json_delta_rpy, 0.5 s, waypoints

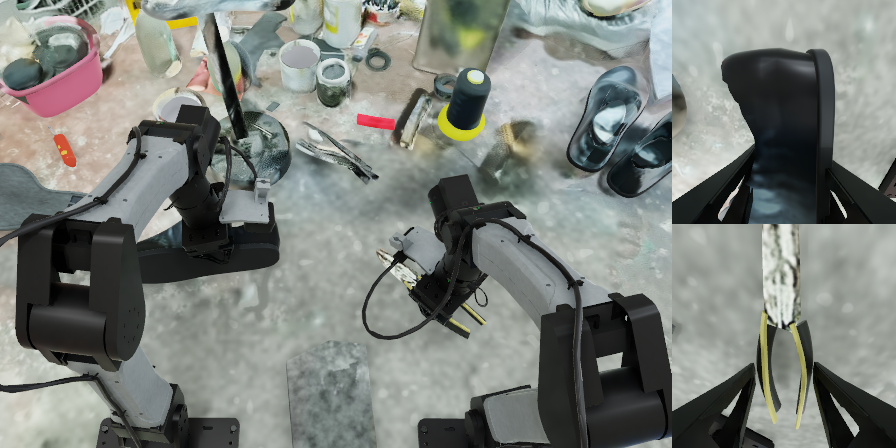R 211 -171 42, 2 7 -100, 73 -68 -3, 62. L 288 170 76, -5 -14 -99, -99 -14 7, 52. Camera -118 -1 881, 48 -1 -88, 0 -100 1

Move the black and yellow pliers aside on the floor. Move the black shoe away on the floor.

{"right": {"position": {"x": -1.8, "y": -30.7, "z": -19.9}, "rotation": {"roll": 0.1, "pitch": -1.7, "yaw": -8.9}, "grip": 0.23}, "left": {"position": {"x": -53.5, "y": 111.9, "z": -7.9}, "rotation": {"roll": -1.3, "pitch": -3.1, "yaw": -3.7}, "grip": 0.12}}
